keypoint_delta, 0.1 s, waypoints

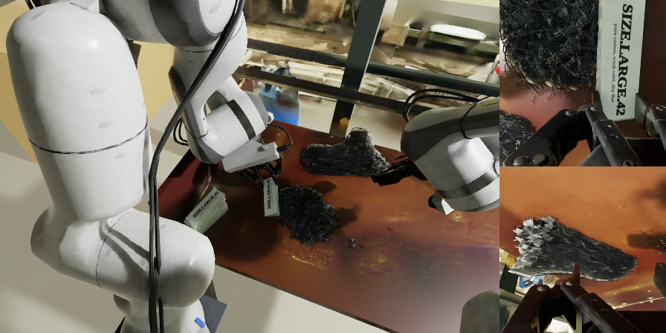R 340 604 514, -29 83 49, -86 0 -51, 73. L 52 707 567, 40 91 -14, -92 40 -1, 35. Camera 731, -1 75 66, 100 1 0

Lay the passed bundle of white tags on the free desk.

R500499500498501498505501504 L496479500533485499469513499
